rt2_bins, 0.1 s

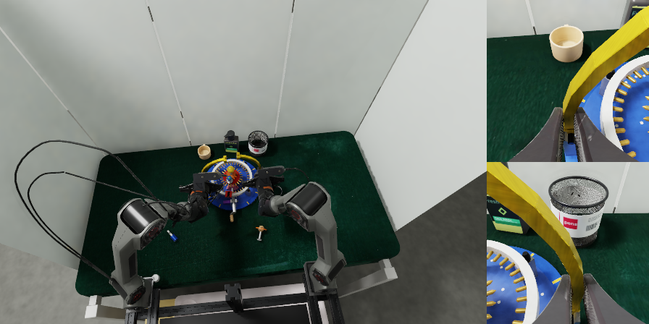R 404 -144 105, 91 1 -42, 3 -100 4, 9. L 394 94 98, 86 2 -51, -1 -100 -5, 8. Camera -141 -42 1051, 53 -3 -85, -8 -100 -1

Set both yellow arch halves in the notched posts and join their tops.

0 128 128 128 124 128 128 255 128 128 128 131 128 128 255
